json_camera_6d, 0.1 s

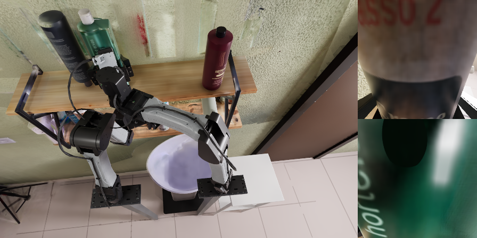R -246 -202 676, -35 -80 50, 94 -31 15, 89. L -79 -35 903, 91 -35 23, 42 77 -49, 71. Camera 884, -2 -51 -86
{"right": {"position": [-0.246, -0.202, 0.676], "rotation": [-0.037, -0.517, -0.855, 0.937, -0.315, 0.150], "gripper": 0.089}, "left": {"position": [-0.079, -0.035, 0.903], "rotation": [0.009, -0.539, -0.842, 0.416, 0.768, -0.487], "gripper": 0.071}}

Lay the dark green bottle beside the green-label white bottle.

{"right": {"position": [-0.246, -0.202, 0.676], "rotation": [-0.037, -0.517, -0.855, 0.937, -0.315, 0.150], "gripper": 0.049}, "left": {"position": [-0.079, -0.025, 0.915], "rotation": [0.012, -0.569, -0.822, 0.416, 0.751, -0.513], "gripper": 0.031}}
